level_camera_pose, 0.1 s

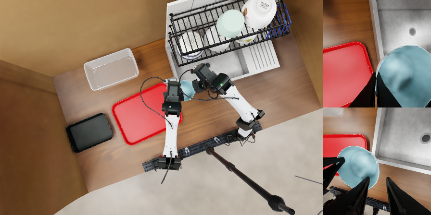R 181 1054 173, -24 96 10, 90 18 41, 32. L 66 1097 142, 12 90 42, 97 -19 13, 4. Camera 1306, -1 100 5, 100 1 0
R545763293476596510590518541032 L517774285512590542597481513004

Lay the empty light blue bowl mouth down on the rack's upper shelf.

R545764293476596510590518541034 L517774285512590542597481513000
